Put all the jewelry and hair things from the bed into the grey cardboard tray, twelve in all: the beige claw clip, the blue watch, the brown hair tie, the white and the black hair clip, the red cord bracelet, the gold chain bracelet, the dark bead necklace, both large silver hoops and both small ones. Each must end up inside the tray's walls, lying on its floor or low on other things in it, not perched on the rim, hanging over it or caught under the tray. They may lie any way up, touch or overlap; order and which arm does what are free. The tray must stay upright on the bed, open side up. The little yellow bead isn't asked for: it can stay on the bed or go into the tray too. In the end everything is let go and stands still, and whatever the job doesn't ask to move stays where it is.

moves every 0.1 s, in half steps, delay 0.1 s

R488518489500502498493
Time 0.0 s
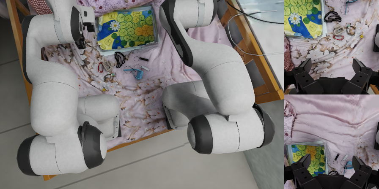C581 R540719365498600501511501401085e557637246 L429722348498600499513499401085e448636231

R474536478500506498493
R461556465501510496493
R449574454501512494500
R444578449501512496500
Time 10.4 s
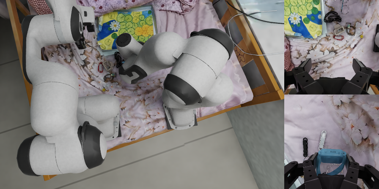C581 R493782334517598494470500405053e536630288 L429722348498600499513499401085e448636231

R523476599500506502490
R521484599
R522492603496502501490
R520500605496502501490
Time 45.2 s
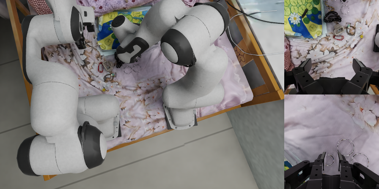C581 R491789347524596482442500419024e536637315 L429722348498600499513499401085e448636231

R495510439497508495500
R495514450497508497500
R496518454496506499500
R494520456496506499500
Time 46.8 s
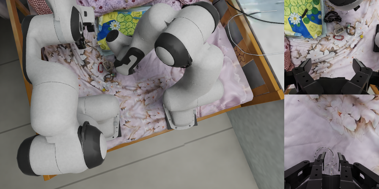C581 R487794332527594481438502422024e531639315 L429722348498600499513499401085e448636231

R500506490
R499504494
hold
hold
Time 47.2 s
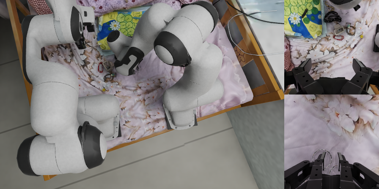C581 R488795331526594479437500423024e530639316 L429722347498600499513499401085e448636231

hold
hold
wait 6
R500504502500500500495
R499510504500500500495
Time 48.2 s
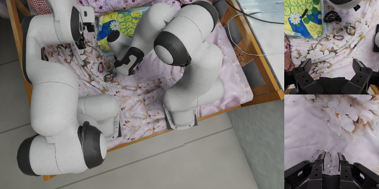C581 R487795331526594478437500423024e530639316 L429722347498600499513499401085e448636231

R499516504500500500495
R498516502
R498520500
R498522500
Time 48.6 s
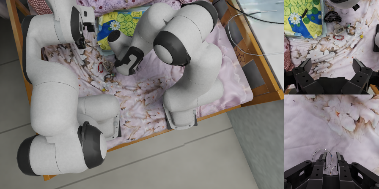C581 R488796331526594478436500423019e530640317 L429722347498600499513499401085e448636231

R498520502e483512513
R497518503e481510510
R497516503
R494514501
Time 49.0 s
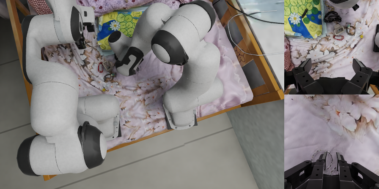C581 R488798331526594478436500423019e529640318 L429722347498600499513499401085e448636231

R494510501
R493510503
R495508503
R495508503
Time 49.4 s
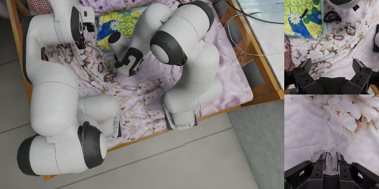C581 R488798331526594479436500423019e528641318 L429722347498600499513499401085e448636231

R493508503
R493508503
R495506503
R497504503
R499502504
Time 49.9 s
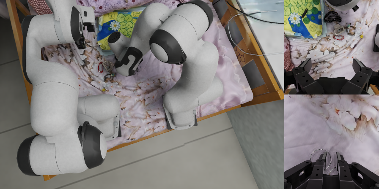C581 R487799331526594478436499423019e527641319 L429722347498600499513499401085e448636231

R501500504
R501500504
R501500504
R501500504
R501500504
R501500504
R501500504
R501500504
R501500504
R501502504502498500481
R501502504502498500481
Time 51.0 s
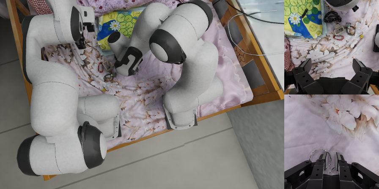C581 R487799331526594478436499423019e527641319 L429722347498600499513499401085e448636231

R501502504502498500481
R505500505
R505500503
R503500503
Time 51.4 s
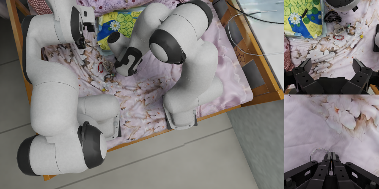C581 R487799331526594478437499423002e527641319 L429722347498600499513499401085e448636231

R504500501
R504500501
R504500501
hold
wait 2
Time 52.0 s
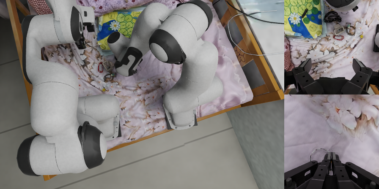C581 R487799331526594479437499422002e527641319 L429722347498600499513499401085e448636231

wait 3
R503476507
R503454513
R506430548
R507406579
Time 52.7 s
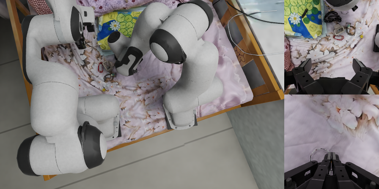C581 R487799332526594479437500422002e528641319 L429722347498600499513499401085e448636231

R507402598
R504410599
R501424586
R499438578
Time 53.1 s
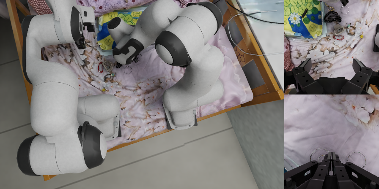C581 R489789347526595481437502423002e532638316 L429722347498600499513499401085e448636231

R499448578494500501498
R499452580494500501498
R498464584494498501498
R495474587494498501498
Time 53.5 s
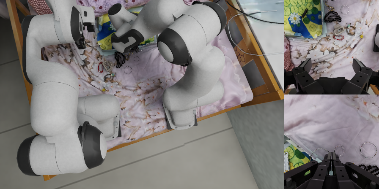C581 R490783360526595481436503423002e534638317 L429722347498600499513499401085e448636231

R494486589492498500498
R494508589492496500498
R493526587492496500498
R491536578492496500498
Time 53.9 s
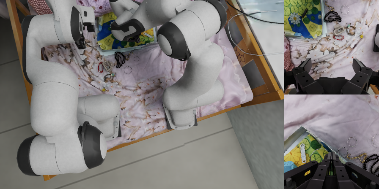C581 R491781374526595481435503424002e535641322 L429722347498600499513499401085e448636231

R488530555492496500498
R486532534492494500498
R485530519494494501498
R487526511496494501498e481522520
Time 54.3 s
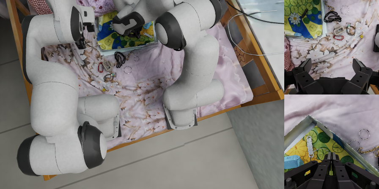C581 R492788382526594479435501424002e534647331 L429722347498600499513499401085e448636231

R488522510498494502498e482518515
R485516511498494502498
R483510511498494502498
R481508510500494502498
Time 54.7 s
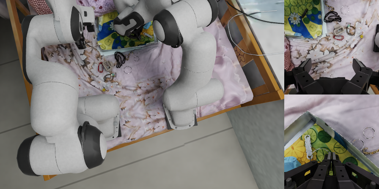C581 R492794382526594478435501424002e532650334 L429722347498600499513499401085e448636231

R483508513500494502498
R483508511500494502498
R483506511
R483502511
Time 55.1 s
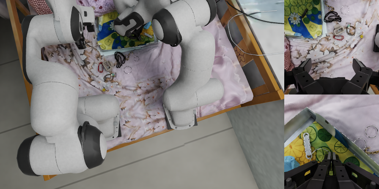C581 R492796383526594478435500424002e532652335 L429722347498600499513499401085e448636231

R483500511
R484496509
R484494509
R484494509
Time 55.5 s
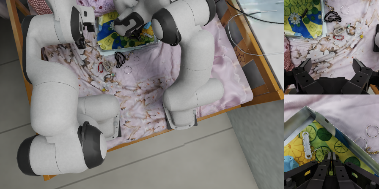C581 R492797383526594478435500424002e531652336 L429722347498600499513499401085e448636231

R484494509
R486494507
R491496504
R496496501
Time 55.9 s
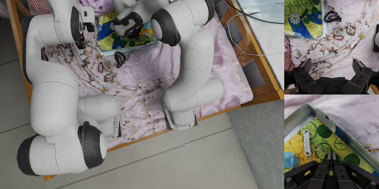C581 R490797384526594479437500423002e531653336 L429722347498600499513499401085e448636231

R500496498
R503496497
R503496497
R503496497
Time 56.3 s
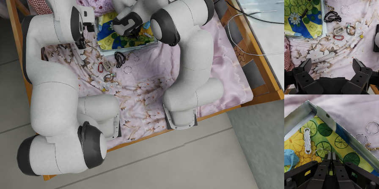C581 R490797385526594479437500422001e530653336 L429722347498600499513499401085e448636231

R501496496
R500496498
R500500500
hold
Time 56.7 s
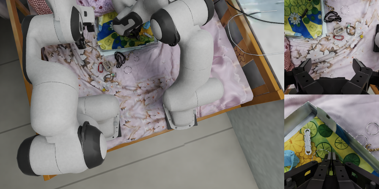C581 R490797385526594479437500422001e530653336 L429722347498600499513499401085e448636231

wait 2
R499476496500500500518
R499450494500500500518
R492422463500500500518
R485400431500500500506
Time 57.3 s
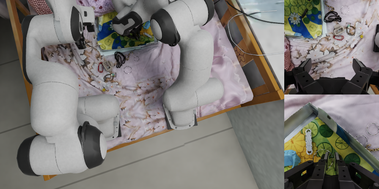C581 R490795385527594479437500422016e530652335 L429722347498600499513499401085e448636231

R483410404
R489430385
R496454378
R501476377
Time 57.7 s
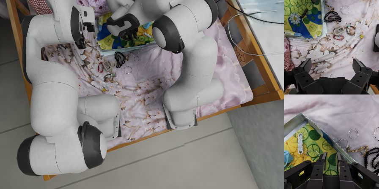C581 R485785375526594477439498421019e531645327 L429722347498600499513499401085e448636231

R499490383506506499500
R497498387506508501500
R502498416508508502500
R501502420508508502500
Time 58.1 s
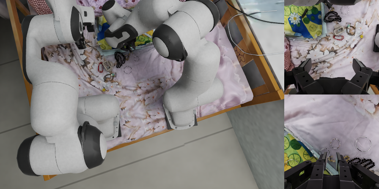C581 R483784359527593476440497420019e530641320 L429722347498600499513499401085e448636231

R501508420508508500500
R498512416508508500500
R501510424506506499500
R502514437506506501500
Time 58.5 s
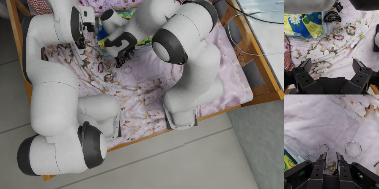C581 R481787349527593477439498421019e529640318 L429722347498600499513499401085e448636231

R505518452508508502500
R506522462508508502500
R507522467506508499500
R507522471506506499500
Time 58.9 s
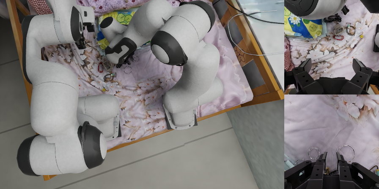C581 R480790343527594477439498421019e528640317 L429722347498600499513499401085e448636231

R503524476506506499500
R503526478506506501500
R504528480504504499500
R506528481504504499500
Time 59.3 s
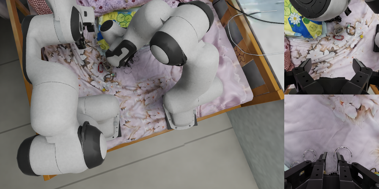C581 R480792340526594477438498421019e527641317 L429722347498600499513499401085e448636231

R506526483506504499500
R507522489506504499500
R508518492506504499500
R509514496506502499500e491500494
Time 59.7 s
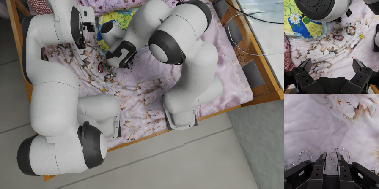C581 R480794338526594476438497422019e526641318 L429722347498600499513499401085e448636231

R509512496506502499500e494498492
R509510496506502499500
R508508494506502499500
R508506494506504499500
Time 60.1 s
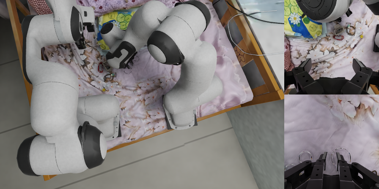C581 R480794338526594477438498422019e526642318 L429722347498600499513499401085e448636231

R507504497
R506500501
R503498503
R503496505
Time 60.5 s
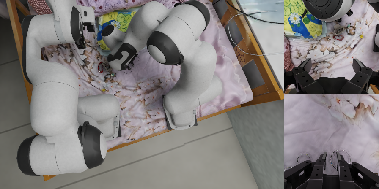C581 R480796337526594478437499423019e525642318 L429722347498600499513499401085e448636231

R502496502
R502496502
R500496502
R500496502
R500496500
R500496500
R502496502
R500502500
R500510500
R500516498
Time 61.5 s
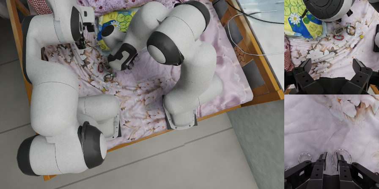C581 R481796338526594479437500423019e525642318 L429722347498600499513499401085e448636231

R498516498
R499518496
R499522496
R499524496
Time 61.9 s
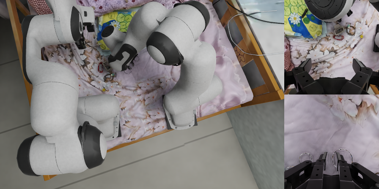C581 R481796338526594480437501422019e525642318 L429722347498600499513499401085e448636231

R497524495
R497526493
R495526493
R495526493
